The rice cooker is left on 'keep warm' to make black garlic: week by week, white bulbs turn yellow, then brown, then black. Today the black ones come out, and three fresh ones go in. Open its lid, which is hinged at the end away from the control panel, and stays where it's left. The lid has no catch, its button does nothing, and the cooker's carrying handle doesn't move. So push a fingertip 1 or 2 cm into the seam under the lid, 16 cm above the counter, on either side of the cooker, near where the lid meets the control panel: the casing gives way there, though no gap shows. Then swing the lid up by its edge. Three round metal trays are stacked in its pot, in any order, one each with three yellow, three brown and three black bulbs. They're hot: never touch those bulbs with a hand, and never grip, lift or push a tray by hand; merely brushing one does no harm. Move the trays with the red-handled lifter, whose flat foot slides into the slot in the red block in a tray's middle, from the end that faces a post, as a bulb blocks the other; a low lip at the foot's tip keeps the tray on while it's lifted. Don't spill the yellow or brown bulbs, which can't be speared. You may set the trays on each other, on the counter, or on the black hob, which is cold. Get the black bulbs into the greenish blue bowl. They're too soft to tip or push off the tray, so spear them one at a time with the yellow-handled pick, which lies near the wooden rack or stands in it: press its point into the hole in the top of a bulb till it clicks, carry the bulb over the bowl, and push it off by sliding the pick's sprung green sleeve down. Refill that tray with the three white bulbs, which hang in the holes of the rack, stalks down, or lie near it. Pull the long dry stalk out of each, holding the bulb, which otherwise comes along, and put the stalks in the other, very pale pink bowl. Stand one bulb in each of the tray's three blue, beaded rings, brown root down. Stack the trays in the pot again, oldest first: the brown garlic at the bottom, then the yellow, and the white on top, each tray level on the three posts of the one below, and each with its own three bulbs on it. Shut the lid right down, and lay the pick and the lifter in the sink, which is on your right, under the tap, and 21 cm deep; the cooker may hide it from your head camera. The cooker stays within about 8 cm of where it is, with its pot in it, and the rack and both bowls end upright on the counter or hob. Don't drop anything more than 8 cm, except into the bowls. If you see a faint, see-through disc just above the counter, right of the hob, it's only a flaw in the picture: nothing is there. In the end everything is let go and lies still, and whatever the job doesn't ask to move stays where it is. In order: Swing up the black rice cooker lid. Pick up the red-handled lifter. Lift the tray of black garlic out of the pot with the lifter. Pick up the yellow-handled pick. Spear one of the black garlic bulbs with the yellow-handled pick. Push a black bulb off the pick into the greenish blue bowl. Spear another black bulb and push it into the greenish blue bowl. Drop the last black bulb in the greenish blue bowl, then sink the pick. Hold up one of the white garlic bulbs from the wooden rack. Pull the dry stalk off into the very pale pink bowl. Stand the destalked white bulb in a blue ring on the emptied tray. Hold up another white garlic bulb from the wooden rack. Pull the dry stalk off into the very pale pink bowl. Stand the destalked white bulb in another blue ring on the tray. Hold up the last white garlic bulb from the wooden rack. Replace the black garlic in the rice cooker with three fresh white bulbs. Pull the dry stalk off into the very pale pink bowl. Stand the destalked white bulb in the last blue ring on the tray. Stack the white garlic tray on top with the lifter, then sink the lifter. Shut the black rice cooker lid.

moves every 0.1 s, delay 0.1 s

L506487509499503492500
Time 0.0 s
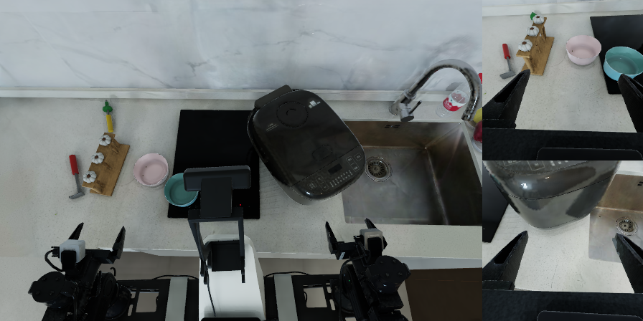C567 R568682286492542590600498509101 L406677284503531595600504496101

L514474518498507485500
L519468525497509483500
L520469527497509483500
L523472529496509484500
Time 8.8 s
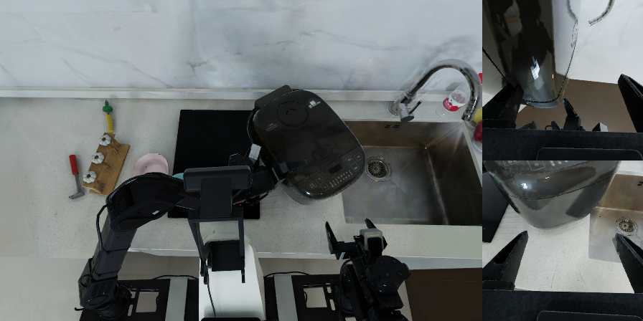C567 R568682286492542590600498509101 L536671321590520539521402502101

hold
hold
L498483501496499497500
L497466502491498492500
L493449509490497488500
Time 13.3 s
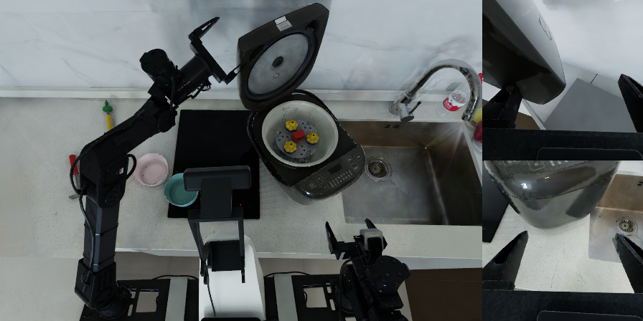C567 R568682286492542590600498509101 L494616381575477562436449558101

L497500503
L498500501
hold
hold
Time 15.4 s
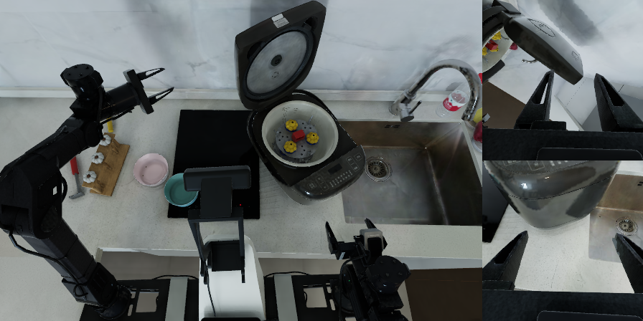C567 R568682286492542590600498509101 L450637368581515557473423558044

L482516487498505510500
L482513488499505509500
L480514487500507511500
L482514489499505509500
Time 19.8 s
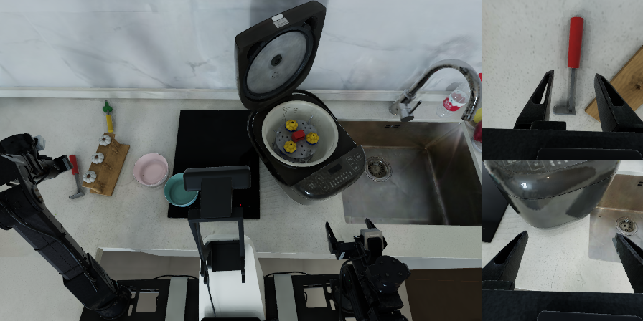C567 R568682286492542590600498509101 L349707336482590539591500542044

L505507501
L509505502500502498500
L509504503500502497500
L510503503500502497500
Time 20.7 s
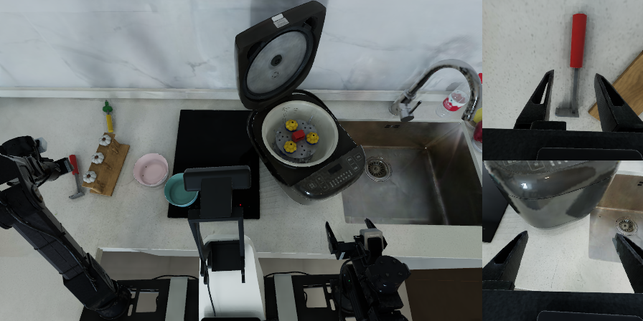C567 R568682286492542590600498509101 L349709335482591538591501541044

L501500501
hold
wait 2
R498487507498500505460 L502510504501501498494
R497474513495501509460 L504520508502501496494
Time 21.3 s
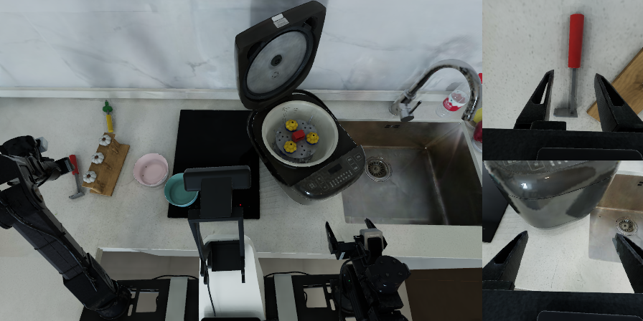C567 R568682287492543590600500509095 L350709336483590539591500540043

R495466517494500511460 L504527508502500495500
R494467521494500510476 L503525505501500496500
R492470523494499509489 L501520503
R492472525494500509500 L500516504
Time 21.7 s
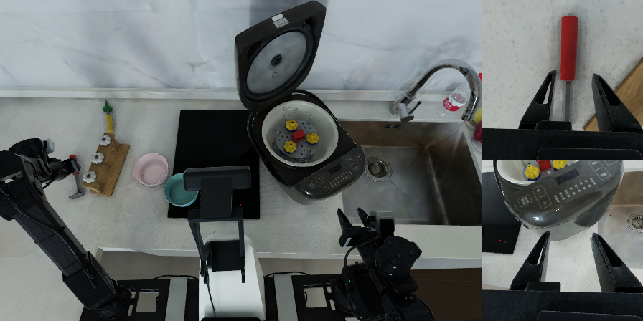C567 R566670293487548587599514507047 L350717339488590542592494540039

R490475526494500508500 L500514504
R487478528494500508500 L499513504
R489480529494502507500 L498511504
R487482530494502506500 L498506503500500500462
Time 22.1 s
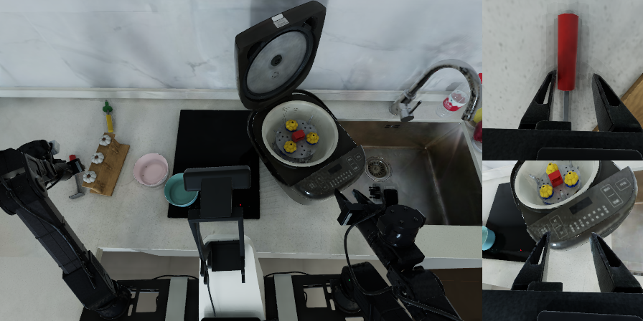C567 R561661303480553582596527506046 L351723341489590542592493539039

R481484530494501506500 L498502501500500500462
R470485529494496508500 L500501500500500500476
R469487529495496507500 L500501499500500500481
R476490528495500505500 L500501499500500500481
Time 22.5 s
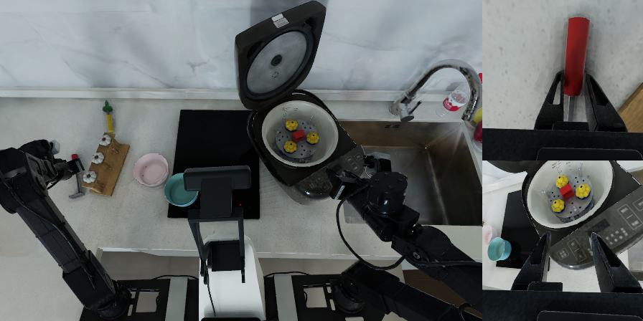C567 R554654314477558578594535501046 L350724341488590542592494540020

R474492527495500505500 L500501499500500500481
R472494526495500505500 L499489499
R469496524495500504500 L498477499
R469497523495500504500 L497468499
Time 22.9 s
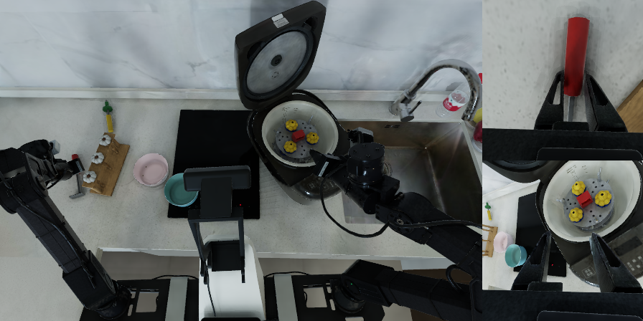C567 R544651324474561575591542497046 L351723341490591541592493540021

R466498521496499504500 L498462507503502502490
R466499519496500504500 L502462511504503502490
R465500518496500504500 L505465512504504502490
R464502515496500503500 L510467518505507503490
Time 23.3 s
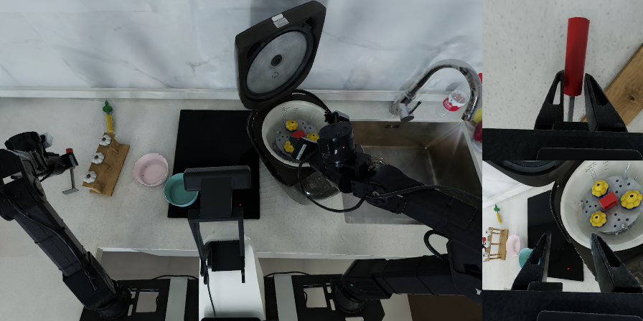C567 R532650332471564571588547494046 L351711342490590542592492537021

R464503513497500503500 L515469523507509503490
R463504511497499503500 L519470527509511503490
R476503507 L512479517506507502490
R475503505498499501500 L515480514506507502490
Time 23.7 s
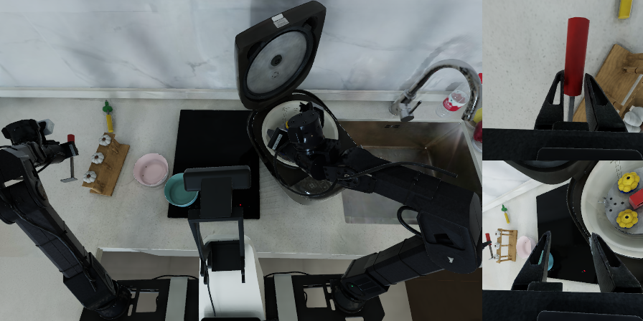C567 R519652336469566568586550491046 L357702350493586550596493526021

R470503506497501502500 L522478515506509503490
R462505506497500503500 L529473519508511503490
R474506503 L519479514506508502490
R475505501498499501500 L520482509506507501490
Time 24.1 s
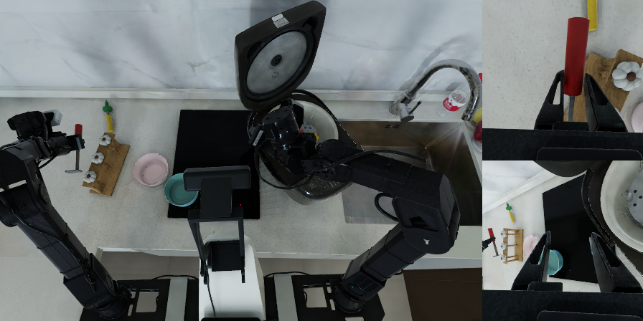C567 R508653338467567566585552489046 L365695356497583556599493515021

R470504501498501502500 L527483507507509501490
R462507500498500503500 L536480508508511502490
R474508499 L524486505505507502490
R475507498498499501500 L524489502504506501490
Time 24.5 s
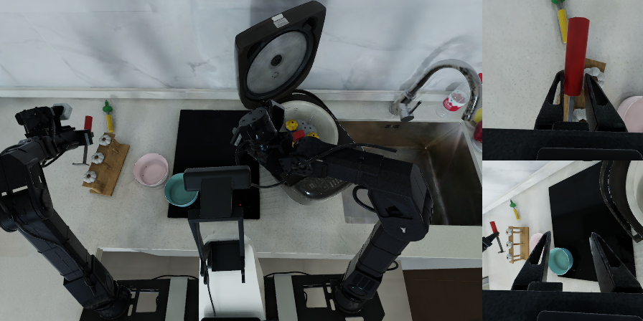C567 R497655338466569564584553487046 L375690360504578562600493503021

R470505497498501502500 L529489500505507501490
R462508495 L539487500507510501490
R474508496499499501500 L525489499505507501490
R489503498 L524492497504506500490
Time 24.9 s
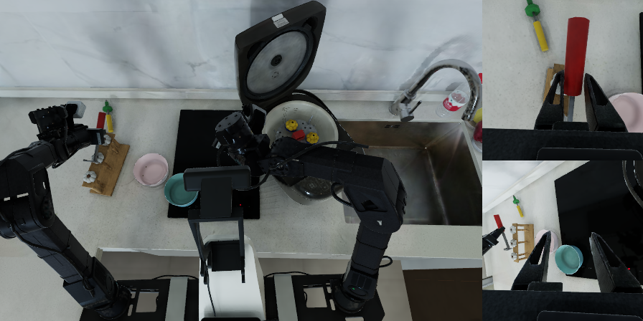C567 R486658337465569563582555485046 L386687361510574566600494492021

R498498500 L529491497505507500490
R500497500 L539489497506509500490
R499498500 L526491498505506500490
L525492497505506500490
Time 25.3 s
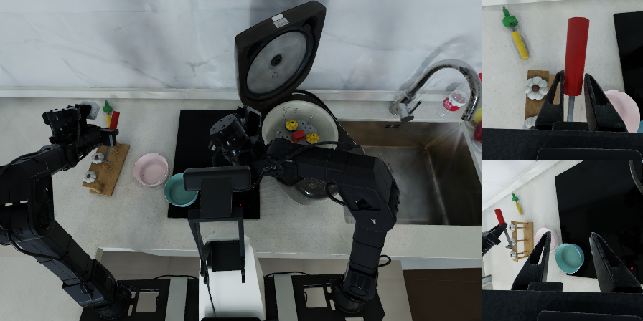C567 R485658336465569563583555486046 L398685360516571569598494483021

L530492496506507500490
L539490496507510499490
L526491497505507500490
L524492496506506500490
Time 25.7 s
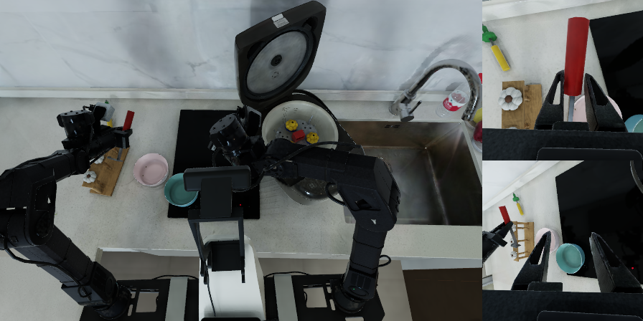C567 R485658336465569563582555485046 L409683359524566571596495473021

L530491496507508500490
L539491494508510499490
L525492496506506499490
L524493494505506499490
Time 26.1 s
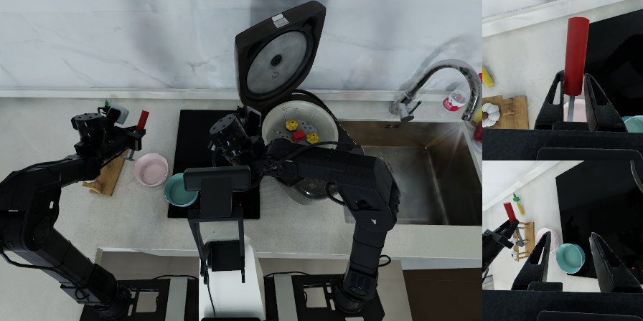C567 R485658336465569563582555485046 L421681359531560573593497463021

L530491493507508499490
L539490492508510499490
L525493494506506499490
L524494493505506499490
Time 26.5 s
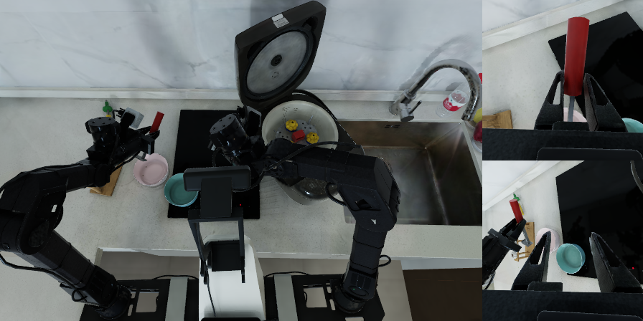C567 R485658336465569563582555485046 L433679357540554574589499453021

L529494491506508499490
L537493489508510498490
L524496492505506499490
L524498491504506499490
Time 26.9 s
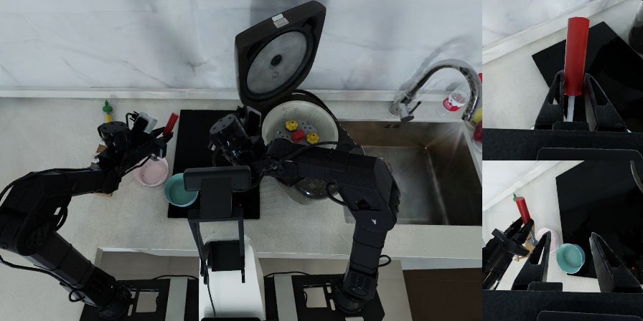C567 R485658336465569563582555485046 L444677354548547574583501445021

L529496490506508499490
L537496486508510498490
L523498490505506499490
L523498490504506499490
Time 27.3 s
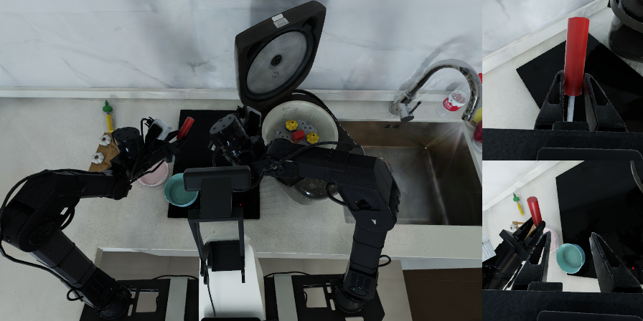C567 R485658336465569563582555485046 L455677350556541572577504437020

L528496488506507498490
L534494485507509497490
L523498489505506499490
L518497491504504499490
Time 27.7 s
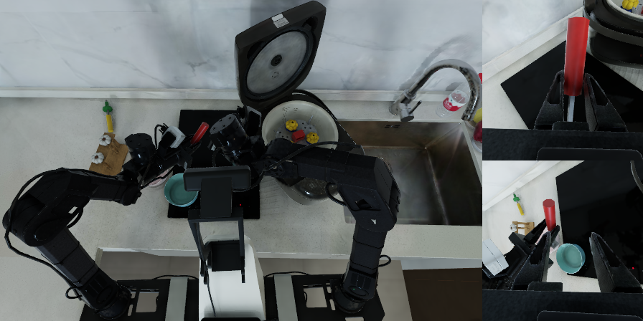C567 R485658336465569563582555485046 L466676346564535569571508430020

L516496492504504498490
L516496491504505498490
L512497493504503499490
L511497494503503499490
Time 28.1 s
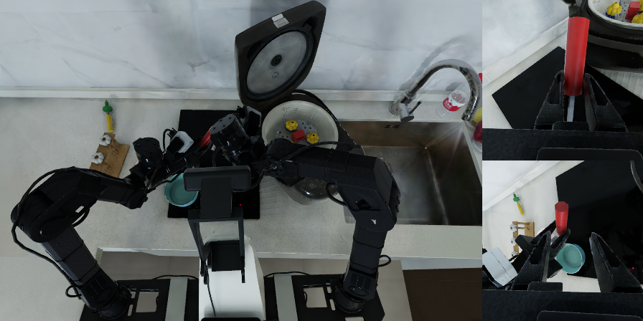C567 R485658336465569563582555485046 L472675344568531567567510427020

L509497495503502499490
L507497497502502500490
L506497496502502500490
L506497497502502499490
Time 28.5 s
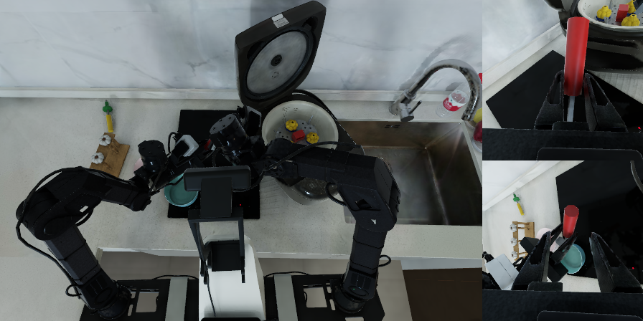C567 R485658336465569563582555485046 L476675342570529565565511425020

L507496497503501499490
L504497498
L502497499
L499498500
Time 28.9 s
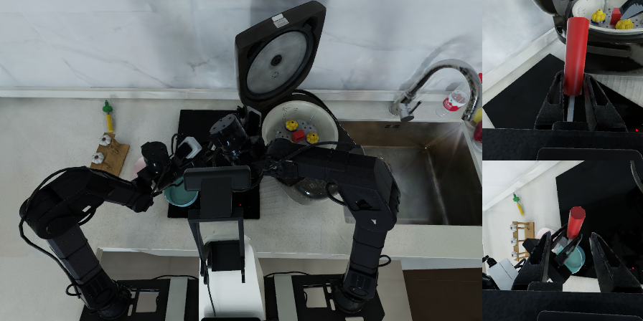C567 R485658336465569563582555485046 L478674341572527564564512424020

L499498500
L499498500
L500497501
L500498501
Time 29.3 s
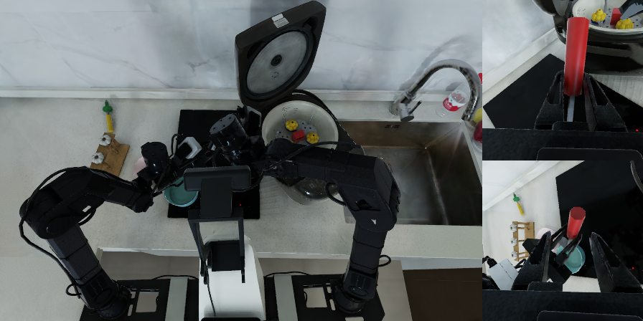C567 R485658336465569563582555485046 L478674341572527564564512424020

hold
R499510507501499501494
R497517513501499503494
R500523515501500501500
R501517509
R500515507500499499500
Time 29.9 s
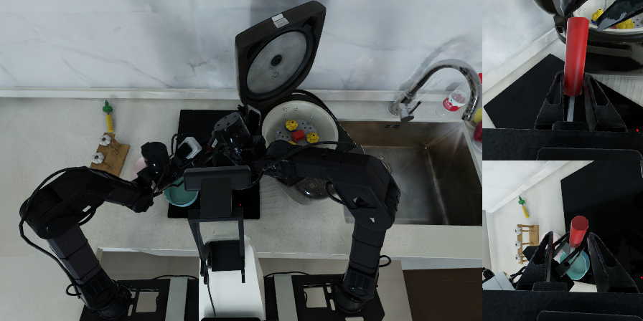C567 R483662340461566564579559487040 L478674341571527564564513424020

R498512508
R499513509
R499512506
R499510506
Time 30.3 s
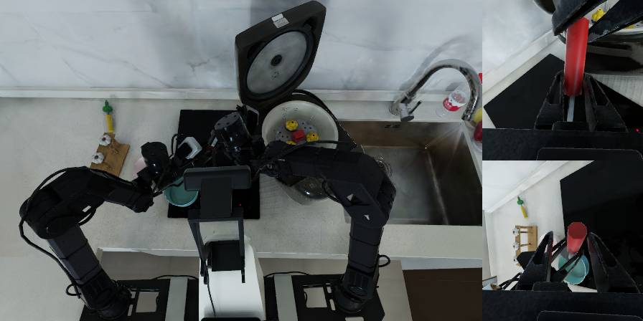C567 R482665343460566564579560488040 L478674341571527564564513424020

R499509506
R498510506
R498509507
R499507506
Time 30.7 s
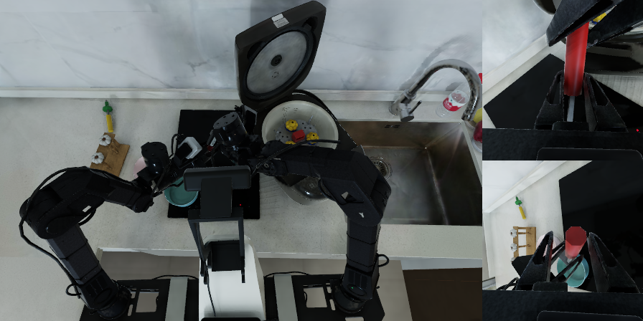C567 R481667344460566564579560488040 L478674341571527564564513424020

R500505504500500500460
R500503502500500500460
R501503502500500499474
R501502501500500499480
